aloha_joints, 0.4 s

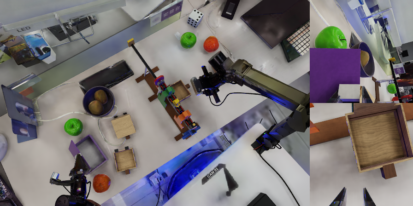R joints 6 98 75 -48 -29 -59, 367 -183 99, 19 50 -84, 94 -35 0, 16. L joints 29 105 56 27 55 -43, 463 391 135, 85 -46 -26, -1 -51 86, 22. Camera 277 158 1062, 17 -16 -97, -63 -77 1
[0.505, 1.838, 0.970, 0.476, 0.958, -0.758, 0.26, 0.109, 1.708, 1.307, -0.846, -0.509, -1.034, 0.19]

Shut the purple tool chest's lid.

[0.393, 1.749, 0.909, 0.370, 0.723, -0.441, 0.18, 0.054, 1.491, 0.968, -0.491, -0.426, -0.730, 0.29]
